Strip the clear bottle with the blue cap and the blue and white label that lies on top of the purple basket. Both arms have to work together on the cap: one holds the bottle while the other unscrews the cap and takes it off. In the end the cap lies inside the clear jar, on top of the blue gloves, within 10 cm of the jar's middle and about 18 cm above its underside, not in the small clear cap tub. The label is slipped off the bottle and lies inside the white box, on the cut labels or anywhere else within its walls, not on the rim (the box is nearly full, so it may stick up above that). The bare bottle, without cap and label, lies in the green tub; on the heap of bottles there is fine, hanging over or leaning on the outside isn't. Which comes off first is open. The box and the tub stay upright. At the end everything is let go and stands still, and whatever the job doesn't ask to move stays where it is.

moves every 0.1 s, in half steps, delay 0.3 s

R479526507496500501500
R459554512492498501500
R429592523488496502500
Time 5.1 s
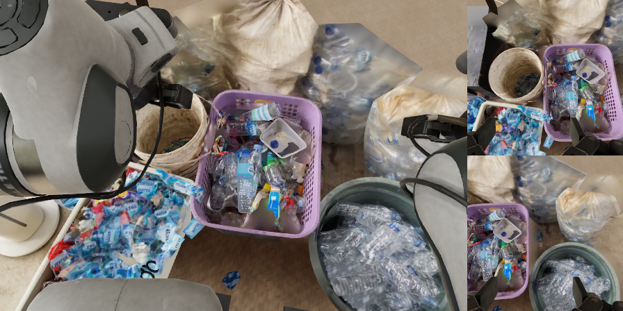C564 R584615313510588546598499481089e544566168 L466618332507589545599501483089e463566182

R407620537486496502500
R393638543484498504500
R390646545483498505500
R390646545481498505500
R392646547481498505500
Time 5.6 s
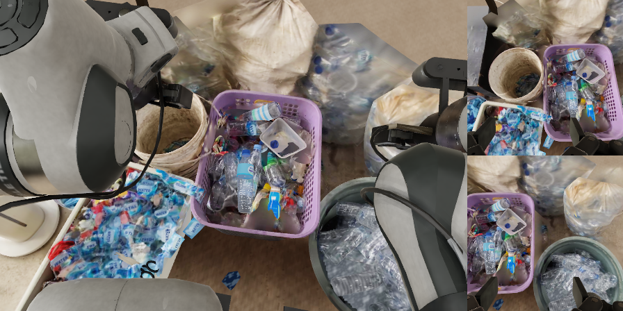C564 R574628315509591541599498484089e546562171 L466618332507589545599501483089e463566182

R390648549479498505495
R391650551479498505495
R387652552479498505495
R385652554477498506500
R381652557477500508500
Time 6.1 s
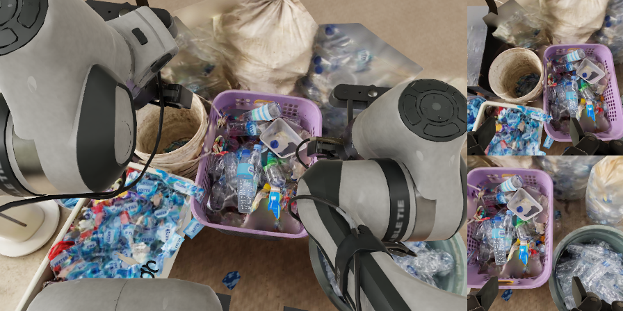C564 R554653321506595531599497488086e550548191 L466618332507589545599501483089e463566182

R380654561477500508500
R380656561477498508500
R384658563479498507500
R390660562479500507500
R396662561481500509500
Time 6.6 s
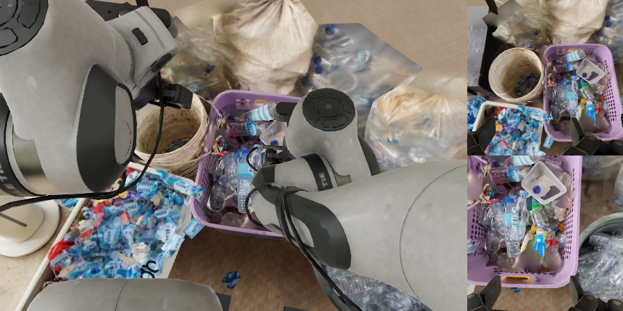C564 R534679326504598519600497491083e548539227 L466618332507589545599501483089e463566182

R408664557483502509495
R419666551487500506495
R442666543490502504500
R463664536
R481652531
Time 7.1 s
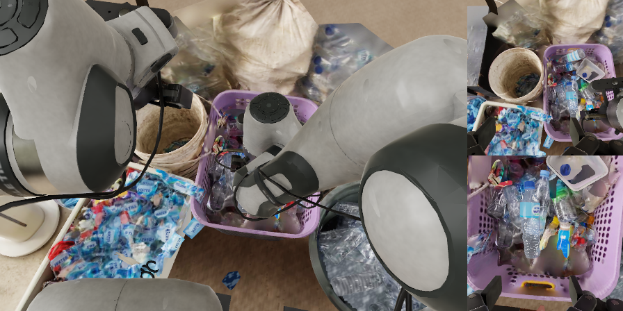C564 R516705332501600507600499494080e547548266 L466618332507589545599501483089e463566182

R490638528
R496594525
R498554525
R497522523
R499502522
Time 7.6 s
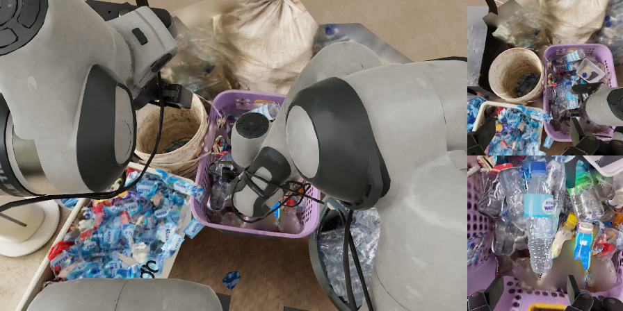C564 R510732335500600502600500494078e540566288 L466618332507589545599501483089e463566182

R501496518
R500496514
R502496510
R502496510
R502496510
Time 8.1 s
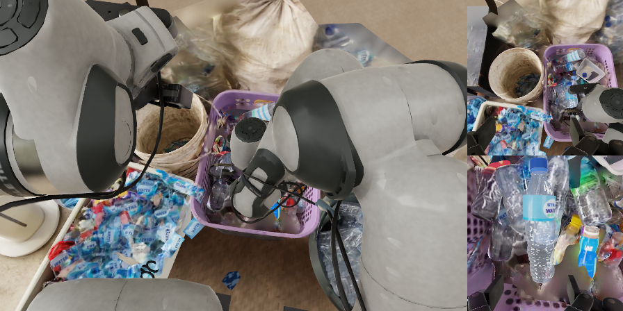C564 R510737336500600502600500494078e538572292 L466618332507589545599501483089e463566182

R502496510
R502496510
R501498508
R501498506
hold
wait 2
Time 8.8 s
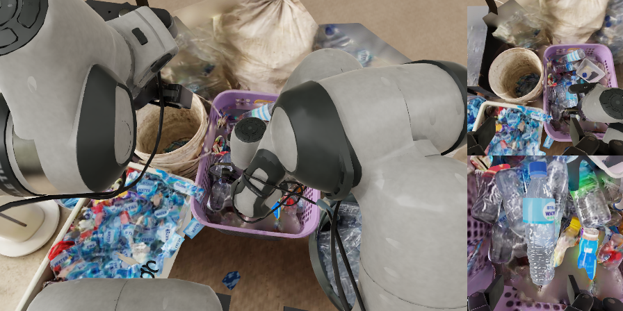C564 R510737337500600503600500494078e538572292 L466618332507589545599501483089e463566182

R500524502
R500550502498498500500
R501586504
R499614504
R499628506
R497630507496498503500
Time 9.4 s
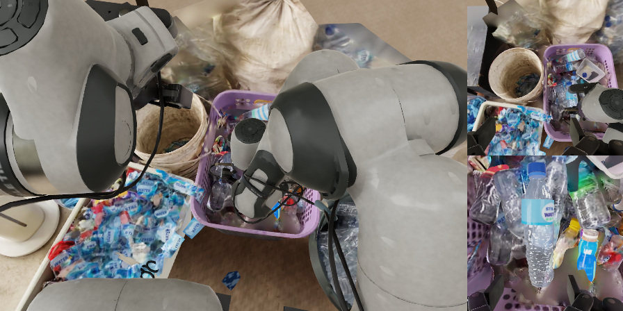C564 R510739338501600503600500494078e537574293 L466618332507589545599501483089e463566182

R495616509
R494600511
R496568513
R496540511
R495520509
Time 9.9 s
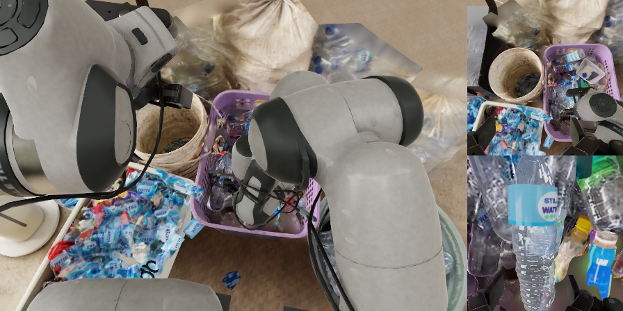C564 R511758337500600501600500494078e533589301 L466618332507589545599501483089e463566182

R497508507
R497504505
R498504502
R500504500
R500504500
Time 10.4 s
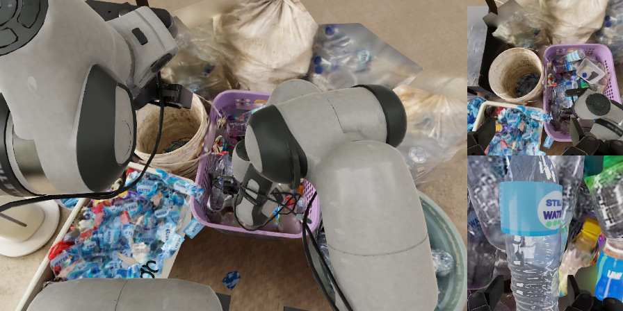C564 R510764338500600501600500494078e532596303 L466618332507589545599501483089e463566182

R500504498
R500504498
R500504498
R500504498
R500504500
R502504500
R502504500
R502504500
R500504498
R500504498
R500504500
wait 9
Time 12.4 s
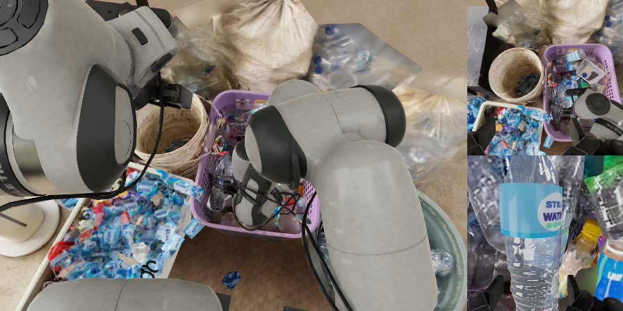C564 R510764339500600501600500495078e532596303 L466618332507589545599501483089e463566182

hold
R498500498500500500460
R498500498500500500460
R498500498500500500460
R498500498500500500460
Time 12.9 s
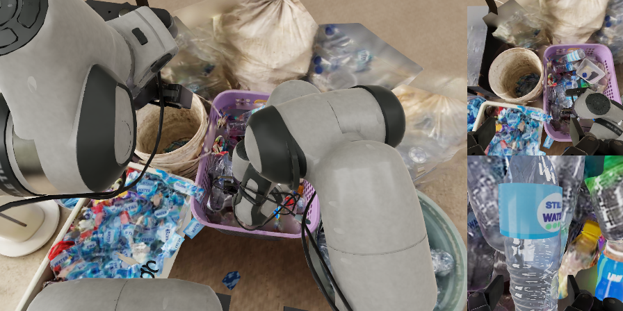C564 R510764339500600501600500495077e532596303 L466618332507589545599501483089e463566182

R500500498500500500460
R500500498500500500460
R500500498500500500460
R500500498500500500460
hold
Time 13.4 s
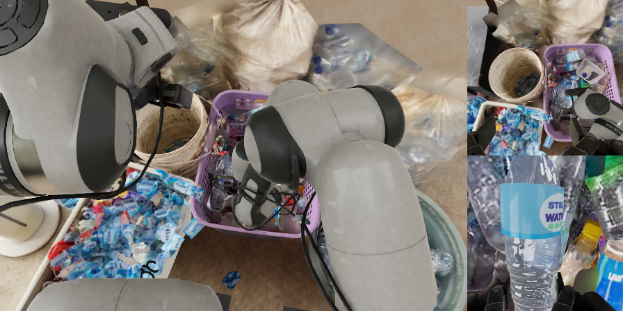C564 R510764339500600501600500495051e532596303 L466618332507589545599501483089e463566182

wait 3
R500470500 L508528515495500491500
R500440500 L514556528487502482500
R500392500 L528600550479504469500
R501348496 L539632571473506460500
R502316490499498508490 L548656586468506452500
R505298483496498515490 L549666592464506453500
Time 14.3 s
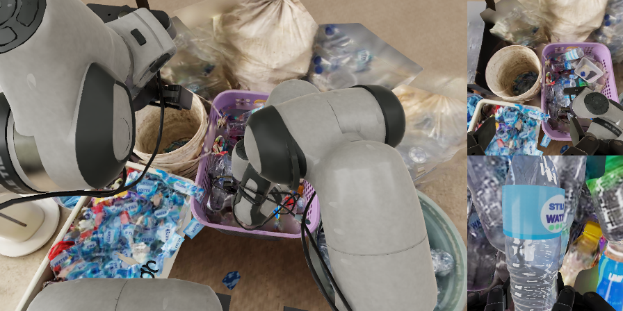C564 R509763339499600502600501495051e533594302 L466621333510590543599497484089e462563186

R505310477497494531490 L543666596464506453500
R514354475496494529490 L525616581473504470500
R514376475497492535490 L519616586476504473500
R514412475498494529490 L510572567483504484500
R496420476500492538490 L523584567485504480495
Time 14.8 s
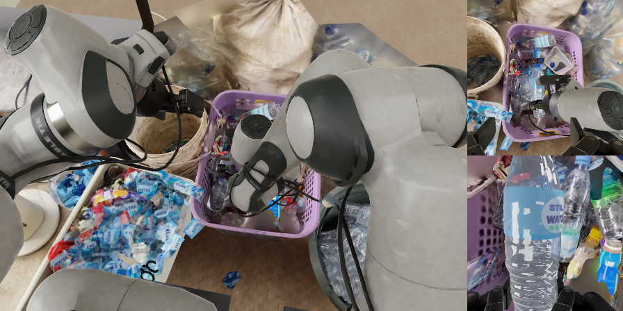C564 R503736342487599505599513496051e545576296 L475647343539588525592464484089e451545215

R495438483501492532490 L516560550490504487495
R482428489501490546490 L528580552487506482500
R470424492503488560490 L540592546487506484500
R459414496503488574490 L552606549489506483500
R458414502504488580490 L555610542493506493500
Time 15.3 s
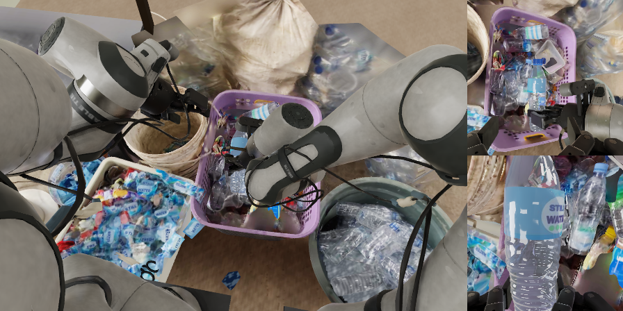C564 R503720341465594505594535500051e573571289 L478663352551585515586450489084e454539246

R457416509506490580490 L558606535496506499500
R461436510506494562490 L542572526
R467456511504496540490 L527538520
R475472510503496522490 L513510516
R485482506503494508490 L506494513
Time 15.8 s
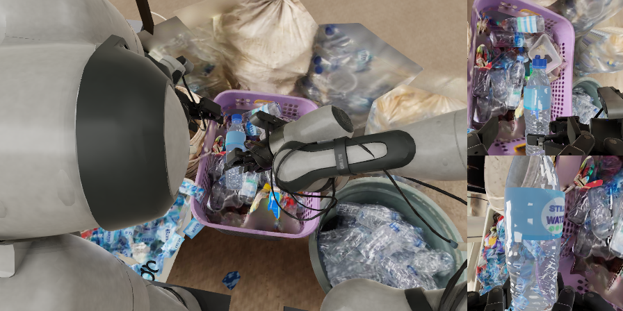C564 R499707339433574503574567506051e606586280 L487681357557582510582444491084e466542268

R494486503502492502490 L507488509503500495500
R502490502502494498490 L507490507503500495500
R508494501502494498490 L507490507503500495500
R508496501501494496490 L507490505
R510498498499494496490 L507490505
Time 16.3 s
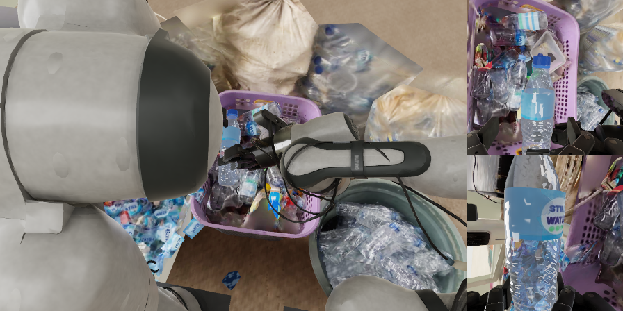C564 R494703340423563505563577507051e616599276 L489685359556583509583445490084e471544274

R510498498499494496490 L507490505
R508498499499494496490 L507490505
R508496499502494498490 L507490505
R508496499502494498490 L507492505
R508496499502494498490 L506492501
R508496499500494498490 L504494499
R508496499500494498490 L504494499
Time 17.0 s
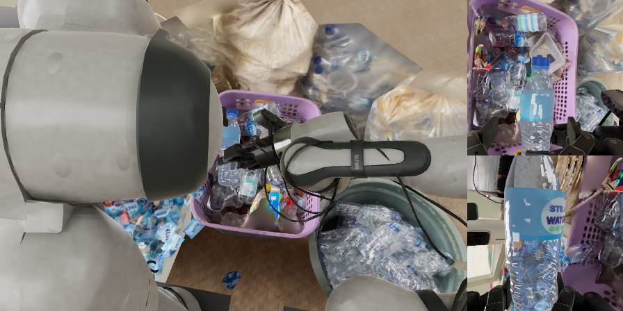C564 R494703341423563504563577507051e616599276 L489685359556582510583445490084e471544274

R508496501 L504494499
R508496501 L504494499
R508496499 L504496497
R508496499 L504496497
R508496497 L502496498
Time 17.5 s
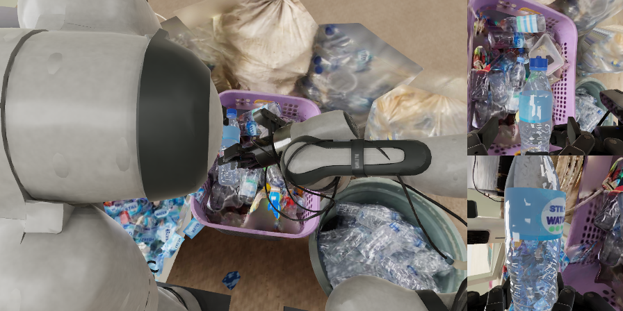C564 R494703341423564503564577508051e616599276 L489685360556582510582444490084e471544274

R508496499 L502496498
R508496499 L502496498
R508496499 L502496498
R506496499 L502496498
R506496497 L516522501
R506496499 L529546504500502498500
R506496499 L543576505
R506496499 L552604506
R506496499 L550608508495504505500
R506496497 L544606511495502507500
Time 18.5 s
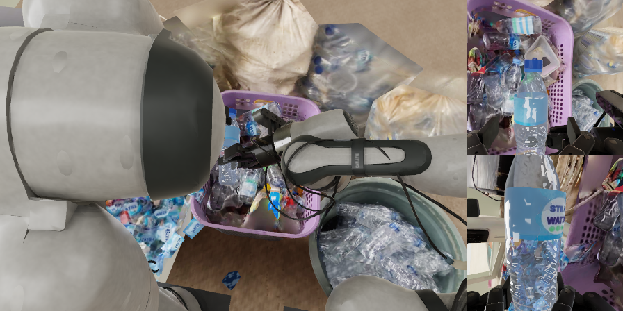C564 R494703341423564503564576508051e616599276 L492685360559580511581442489084e472545275

R506496499 L524578512497502507500
R504496499 L508552513499502506500
L496530511
L493518509
L495512505499498504460
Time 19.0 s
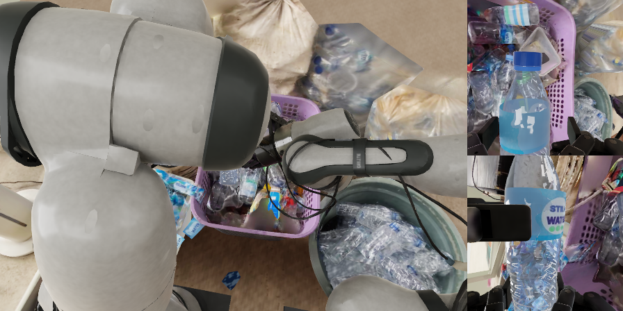C564 R495703341423564502564576509051e617599276 L501699360559580509580441489084e481551285

L494514503499498504460
L494514501499498504460
L494514501499498504460
L494514501499498504460
L494514499499500504460
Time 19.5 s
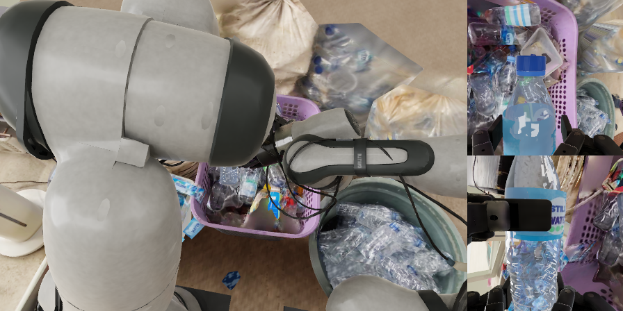C564 R495703341423564502564576509051e617599275 L502700361559580509581442488067e482553287

L494514499499500504460
L494514501
L494514501
L494514501
L494514501
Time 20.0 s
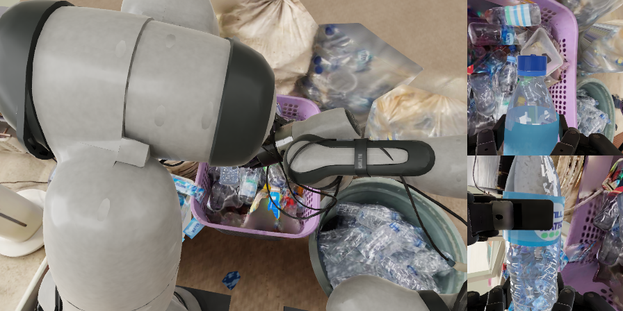C564 R495703341423564502564576509051e617599275 L502701361559580509581442488063e482553287

R500502486 L492504528
R500504474 L491494556
R498506462 L491488584
R501508455 L495486600
R505510453 L500488605
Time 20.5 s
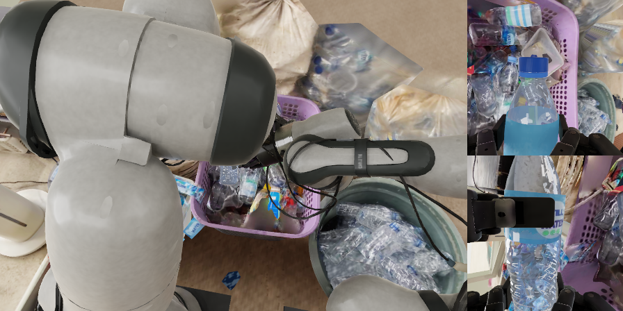C564 R495703340423564502564577509051e617599275 L501701363559581509581443488063e482553288

R507512454504504497490 L502492607492500499490
R507512456503504495490 L474500593492500503490
R509512456505504495490 L446506579493498505490
R511512468505504493490 L396516532492498511490
R515510479505504493490 L357520492492498513490
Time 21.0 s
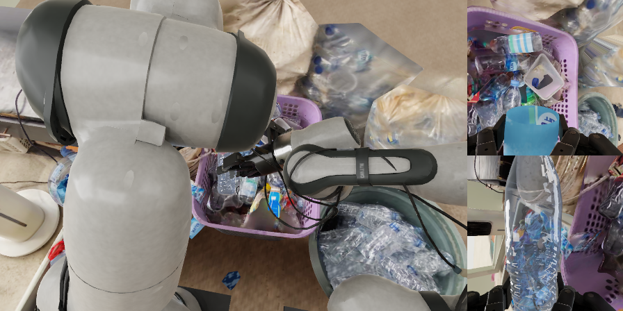C564 R493703333422563500562578508051e618599274 L500697381558581512582444487063e483557293

R517510491505504493490 L343526443490500516490
R518508497505504493490 L344528411490502516490
R518510497505504493490 L365534375490506514490
R518510497503504493490 L386538352490510512490
R526510498515492492490 L402536337491510509490
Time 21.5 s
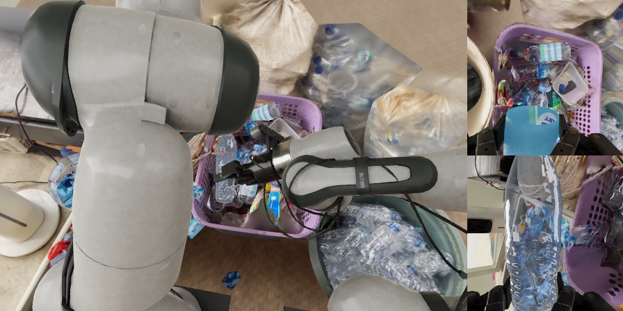C564 R492703328422562500562578508051e618598273 L479700386550586511587451490063e479561299

R535512501527482490490 L409534332491510509490
R543514501536472486490 L413530331494510511490
R549518501540468486490 L413528331494512511490
R550520498542464485490 L413528333494512511490
R551520500544462485490 L413528333493512509490
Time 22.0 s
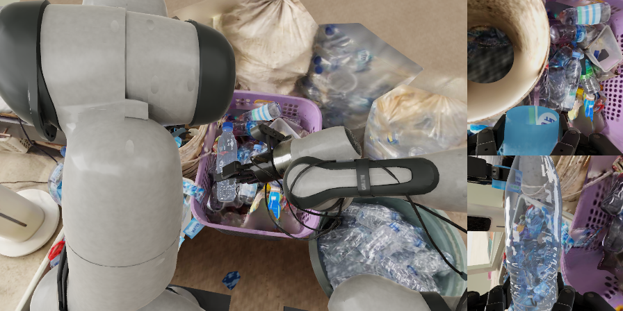C564 R494703329423563501563576515051e619598272 L456711362543590504590457489063e473560299

R551520500544462485490 L419536343493510509490
R549520503544460485490 L422546352493510509490
R549520503544460483490 L439570384495508507490
R547520503544460483490 L456596412495508507490
R547518503544460483490 L476618449497506505490
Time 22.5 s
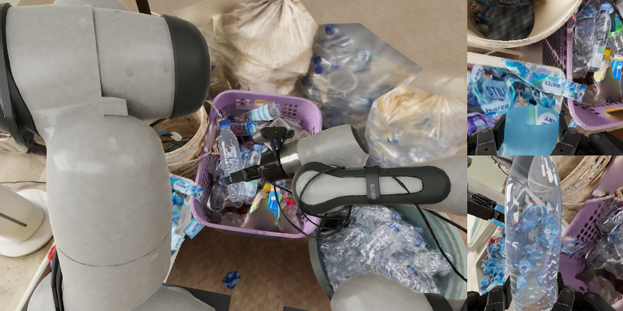C564 R500704329426567502560565546051e621597269 L438720334537593497592463486063e467560299

R547518503544460485490 L487632472497504505490
R549518503544460485490 L493626491
R549518504544460485490 L492618499
R547516503544460485490 L490582502
R545516503544460485490 L488548502
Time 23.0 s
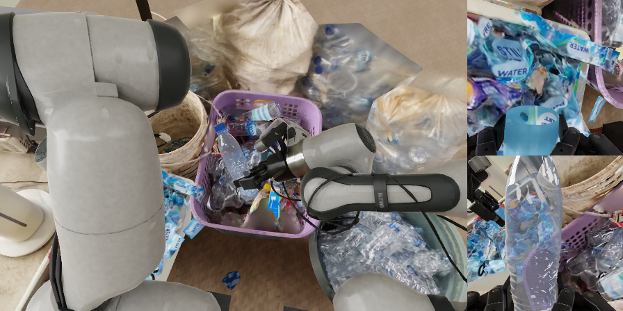C564 R505706330430571504551546573051e622595266 L432736320535594495592465485063e461569307

R545516503544460485490 L488520504
R545516503544460485490 L491504505
R545514503543460487490 L492498503502500502522
R545512505543460487490 L494498501502500502522
R535510503531470491490 L484468502502500502522
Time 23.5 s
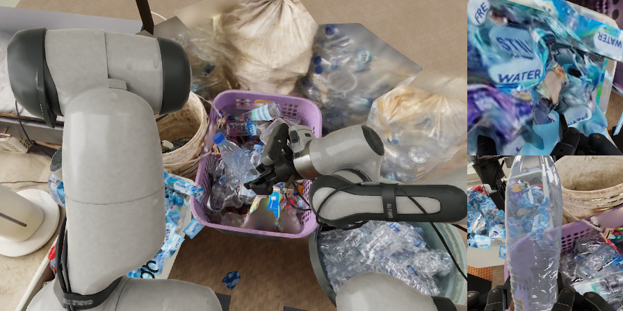C564 R512707331434575507534522591051e624595262 L432748320534594493592465485063e459581315

R524508500521482493490 L474436504502502502515
R512508500512490496490 L463386508502502500505
R506506499508492497490 L461342510
R504506499508494499490 L500310512500500490500
R504506499506494499490 L543296516503502481500
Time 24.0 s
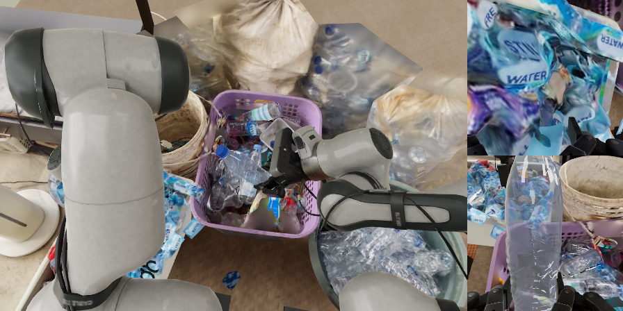C564 R517708332436576510519503598051e625595259 L428746321533594493593466483086e459579313

R504506499506494499490 L596306516502504475500
R504504499506496499490 L630320514504508471500
R504504499506496499490 L648336513503510469500
R504504499506496499490 L653346511503510467500
R504504499506496499490 L649350511501510467500
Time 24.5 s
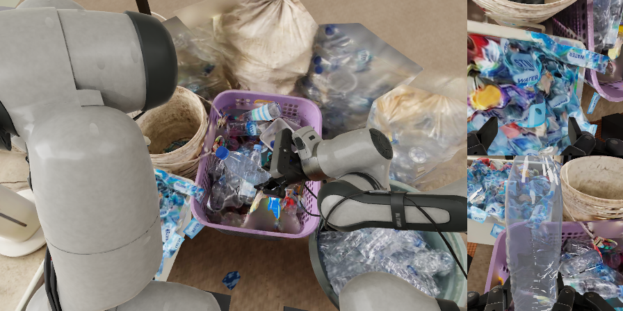C564 R517709332436577510518502598051e625595259 L426719327538592493590462479085e459560298

R504504499506496499490 L645352510501510469500
R504504499506496499490 L639352511501510469495
R504504499 L639352509501512469495
L639358509502512471495
L637364507500512472500
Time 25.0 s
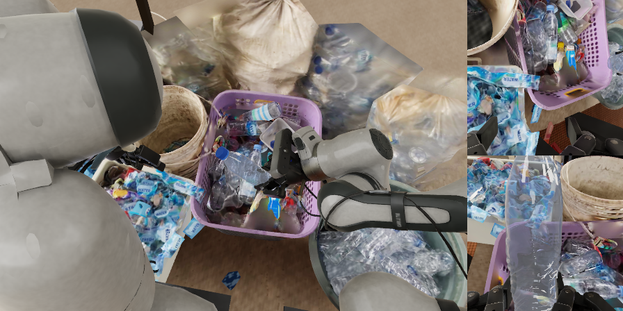C564 R517709331436577510518502598051e625595259 L450693334554584492579447471084e460546277

L636406501499510478500
L635444495499508482500
L621500487498504488500
L611542475495502493500
L588564470495500497500
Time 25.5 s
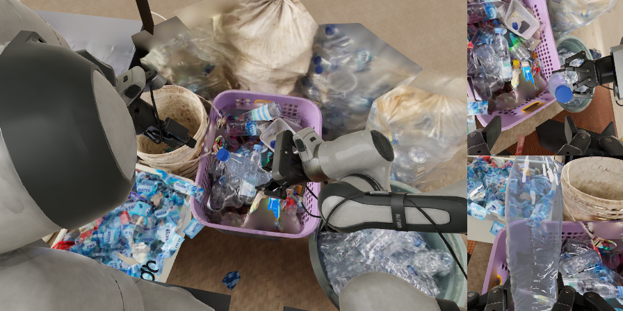C564 R518709332436576511517500599051e625595259 L474672339567574490566435463079e459541263

L569572473
L542556481
L520536487
L505518493
L501508496
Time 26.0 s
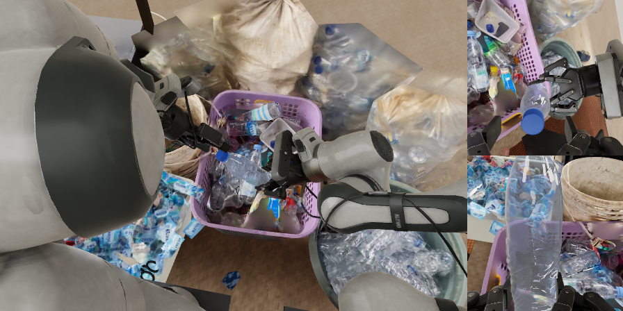C564 R518709332437577511516499599051e624594260 L493677337570570488562431462079e463541265

L501504496
L501504496
L501504496
L501504496
L501504496
L501504496
L503502493
L503502493
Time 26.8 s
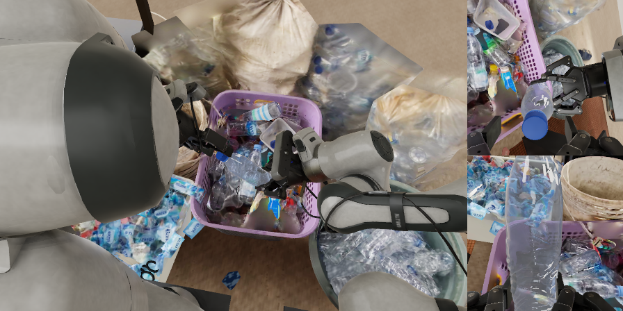C564 R518709331437577511517500599051e624594260 L494680336570570488562431463079e464542268

L501500496
L501500496
L501500496
L501500496
L501500496
L501500496
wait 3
L500496500
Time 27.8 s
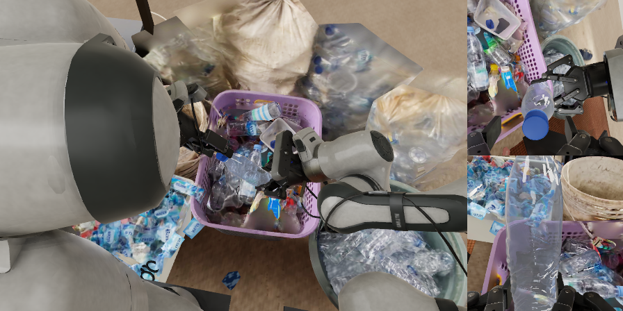C564 R518709331437577511517500599051e624594260 L495680336570571488563432463079e464542268

L500496500
L500496500
L500496500
L500494500500500500486
L500494500500500500486
L500492500500498502477
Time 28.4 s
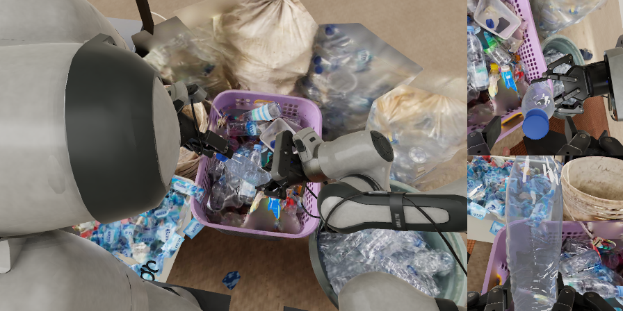C564 R518709331437577511517500599051e624594260 L495681336570571488563432463079e464542268

L500492498500498502486
L500492498500498502460
L499492496500498500460
L499494496498500500460
L499496496498500500460
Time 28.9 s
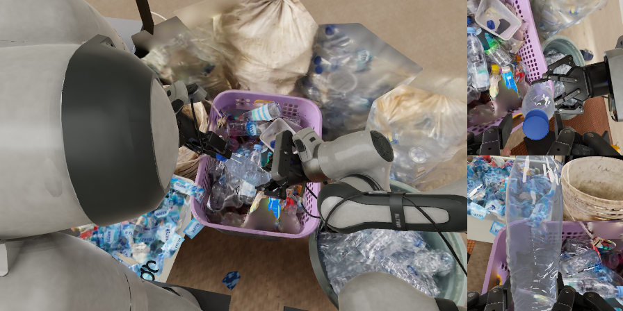C564 R518709331437577511517500599051e624594260 L494680336569571488563432462053e464542267

L500496498498500500465
L500496498498500500469
L500496498498500500469
L500496498498500500469
L500496498
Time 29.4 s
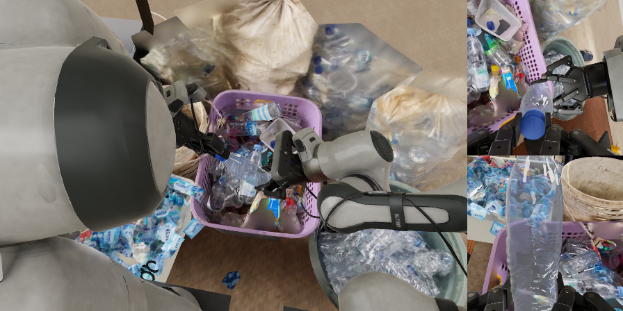C564 R518709331437577511517500599051e624594260 L494680336570571489563432462032e464541266

L500496498
L500496498
L500496498
L499498496482484503490
L499498496466466505490
L499498496437438510490
L500496498415416513490
L500496498401400515490
L500496498397396516490
L500496498423422512490
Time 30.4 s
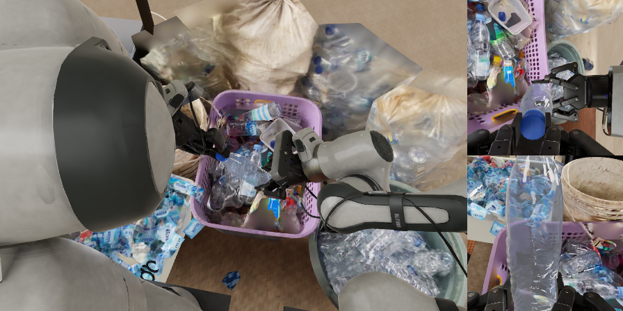C564 R518709331436576511516500599051e624594260 L494680336570571489570430489032e464541266

L500496498421420512490
L500496498413412514490
L498496498401400515490
L498496498395394516490
L498496498395394516490
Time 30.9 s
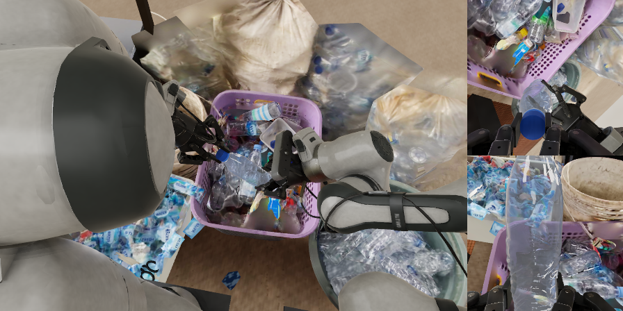C564 R518709331436576511516500599051e625594260 L494680336569571489560451563032e464541266

L499498496421422512490
R496500499 L499500496419420513490
R496500499 L501502494411412514490
R496500499 L499502496399400516490
R495500497 L499502496425426512490
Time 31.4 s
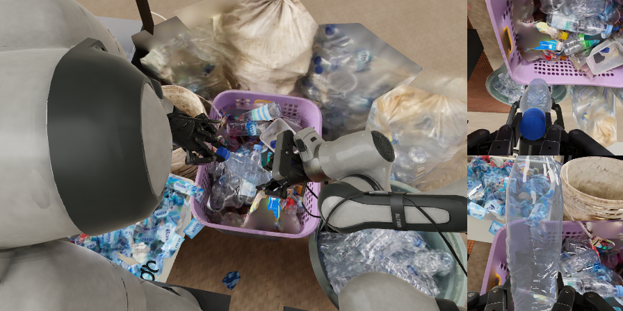C564 R518709332437577511517499599051e625594259 L494679336569571490509506599032e463541266

R495500497 L499502496455456507490
R495500497 L490492498478480503490
R495500497 L480482499490492502490
R495500497 L472472500
L464464504
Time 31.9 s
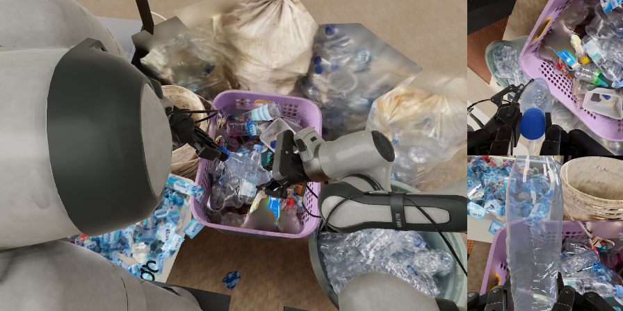C564 R518709332437577511517499599051e625594259 L494679336569571489464547581032e463541265

L470470503
L480478503
L490488502
L494494501
L496498499
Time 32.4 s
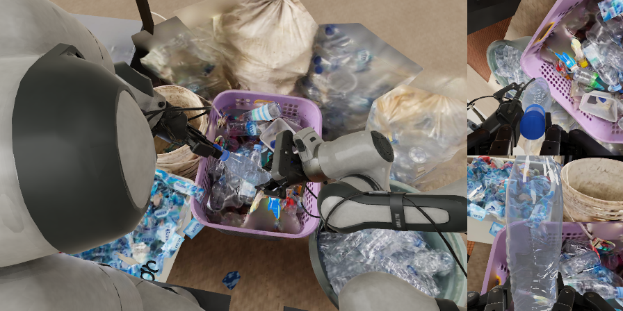C564 R518709332436576511517500599051e625595259 L491675336569572490461548579032e461540262

L494498499
L494498499
L494498499
L494498501
L494498501
L494498501
L496498503
L496498503
L496498503
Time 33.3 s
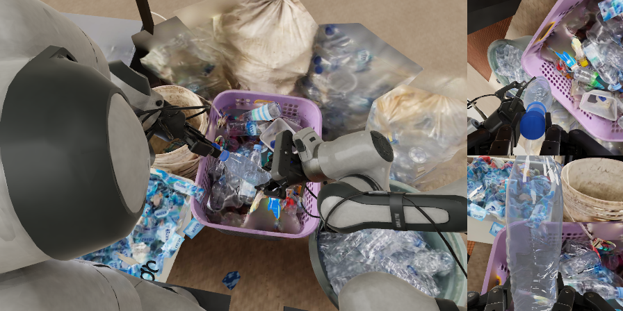C564 R518709332436576511517500599051e625595260 L490674336569572489462549579032e461540261

L496498503
L496498503
L497498505
L497500505
L499502504
L500504502
L500504502
L500504502
L500504502
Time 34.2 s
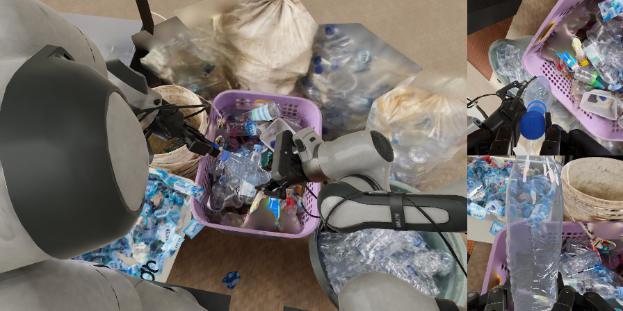C564 R518709332437576511517500599051e625594260 L490673336569571489462549578031e461540261

L500504502
L500504502
L498504502
L498504500
L498506500
L474484504
L451462508
R527502494501494494490 L401468517499494508490
R556504485502488488490 L364482525500490516490
